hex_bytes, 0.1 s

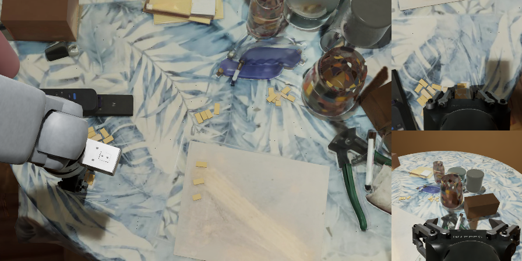R 363 855 165, -22 56 80, 96 -1 27, 102. L -201 1023 212, 0 100 -1, -28 -1 -96, 30. Camera 1041, 0 96 29, 100 0 0

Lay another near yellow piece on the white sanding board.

800800800800800800000801804812800800800B2B
